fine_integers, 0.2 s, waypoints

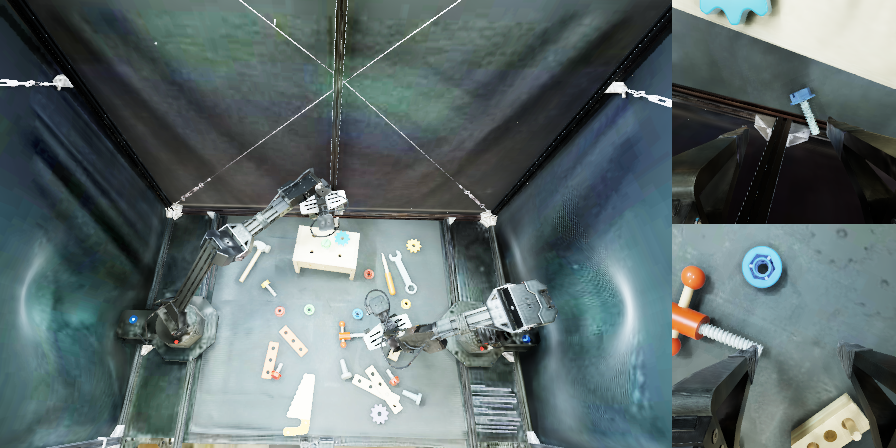R 8 -150 40, 34 22 -91, 48 -88 -4, 59. L 373 11 119, -1 -20 -98, -22 96 -20, 59. Camera -209 10 1240, 44 -2 -90, 1 -100 3
782,-15025,3958,-28576,-7113,-5916,5940,37274,1095,11868,3364,-30777,3135,5867

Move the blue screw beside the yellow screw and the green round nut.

768,-15004,3964,-28563,-7128,-5926,5940,37380,1653,9673,3119,-30427,2686,5940
